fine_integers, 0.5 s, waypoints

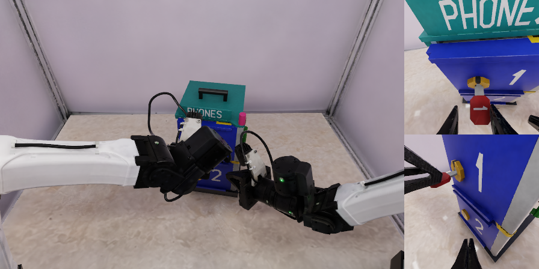R 266 -67 146, 68 66 -31, 69 -73 -5, 0. L 290 34 213, 87 -7 -49, -13 -99 -8, 40. Camera -174 19 664, 76 -2 -65, -2 -100 0
26580,-6716,14634,-20802,-7885,-14766,0,28976,3389,21295,-26994,2333,-15830,3990

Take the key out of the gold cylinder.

26641,-6642,14747,-20788,-7927,-14933,0,29070,2580,20407,-27333,2520,-15692,3960
